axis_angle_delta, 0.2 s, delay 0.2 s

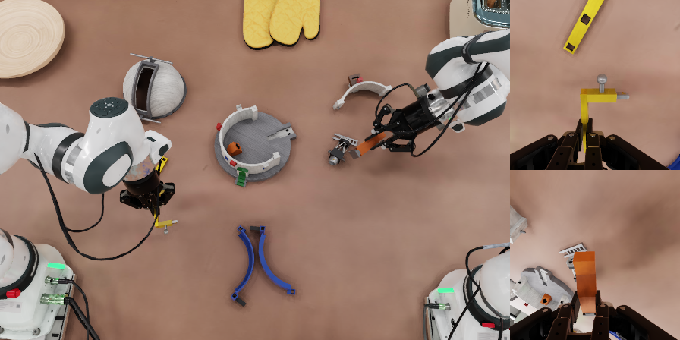R 367 -299 91, -18 65 -74, -73 -59 -35, 24. L 160 241 69, -26 -8 -96, 22 -98 2, 9. Camera -143 -27 1090, 38 3 -92, 6 -100 0

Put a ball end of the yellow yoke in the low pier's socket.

right position: 0.0 0.0 0.0; gripper: 0.0
left position: -0.5 0.9 0.7; rotation: 0.87 -0.50 -0.05 0.7; gripper: 0.0
